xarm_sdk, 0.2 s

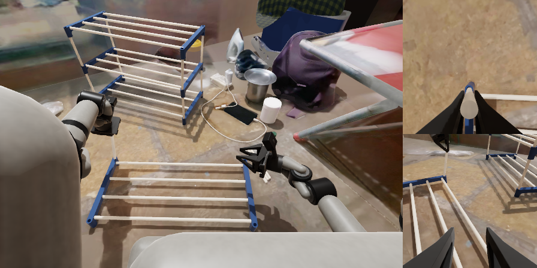R 487 -80 212, 46 87 -19, 89 -46 1, 33. L 618 412 183, 41 12 -90, -3 -99 -14, 10. Base. Camera 65 60 747, 69 -1 -72, 0 -100 1
right.set_servo_cartesian([486.9, -80.4, 211.5, 177.9, -79.1, 64.4])
right.set_gripper_position(314)
left.set_servo_cartesian([618.3, 411.9, 182.7, -171.0, -23.6, -5.5])
left.set_gripper_position(97)
base.move(0.0, 0.0, 0.0)

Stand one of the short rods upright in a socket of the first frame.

right.set_servo_cartesian([486.9, -80.3, 211.5, 178.3, -79.1, 64.0])
right.set_gripper_position(324)
left.set_servo_cartesian([618.1, 412.9, 180.6, -171.0, -23.9, -5.6])
left.set_gripper_position(0)
base.move(-0.1, 0.0, 0.0)
